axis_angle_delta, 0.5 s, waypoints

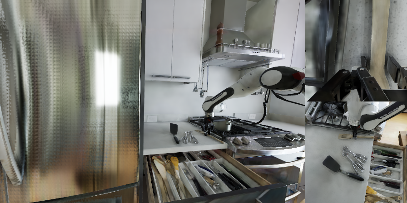R 629 -62 12, 0 0 -100, 2 100 0, 36. Camera -57 720 380, 94 -34 -9, -33 -94 3

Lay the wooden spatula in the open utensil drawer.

position: -1.3 -0.1 6.5; rotation: -0.92 0.20 0.33 0.6; gripper: 0.0
